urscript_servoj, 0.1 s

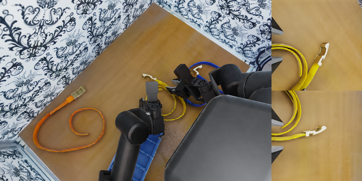R joints 58 -46 -4 -147 -57 31 -42, 206 -256 88, 59 0 -81, 0 -100 0, 38. L joints -17 12 -58 -117 73 71 65, 245 -121 91, 38 -38 -85, -71 -71 0, 43. Camera 176 51 840, 19 -22 -96, -76 -65 0
servoj([1.0159, -0.7969, -0.0642, -2.5636, -0.9950, 0.5434, -0.7417]) # right
rq_move(164) # right
servoj([-0.2892, 0.2035, -1.0129, -2.0359, 1.2823, 1.2379, 1.1361]) # left
rq_move(153) # left

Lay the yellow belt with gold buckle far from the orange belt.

servoj([1.0160, -0.7966, -0.0640, -2.5639, -0.9956, 0.5426, -0.7423]) # right
rq_move(161) # right
servoj([-0.2897, 0.2060, -1.0117, -2.0346, 1.2818, 1.2379, 1.1367]) # left
rq_move(152) # left
